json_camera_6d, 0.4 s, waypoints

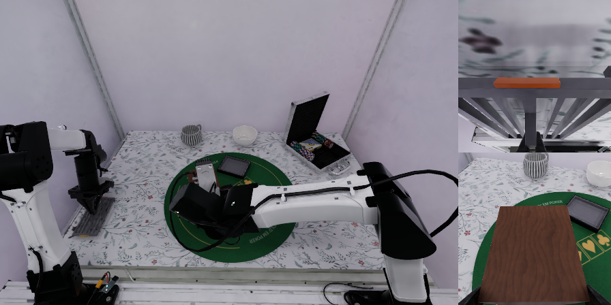R -64 118 612, -23 -16 96, 96 -17 20, 86. L -460 199 729, -1 97 24, 100 1 -3, 5. Camera 655, 0 -76 -65
{"right": {"position": [-0.064, 0.118, 0.612], "rotation": [-0.135, -0.973, -0.189, 0.965, -0.173, 0.199], "gripper": 0.086}, "left": {"position": [-0.460, 0.199, 0.729], "rotation": [0.031, -0.237, 0.971, 0.999, 0.014, -0.029], "gripper": 0.005}}

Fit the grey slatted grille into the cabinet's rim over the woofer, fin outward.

{"right": {"position": [-0.064, 0.118, 0.612], "rotation": [-0.135, -0.972, -0.190, 0.965, -0.173, 0.200], "gripper": 0.072}, "left": {"position": [-0.421, 0.151, 0.685], "rotation": [0.125, -0.480, 0.868, 0.984, -0.051, -0.170], "gripper": 0.000}}
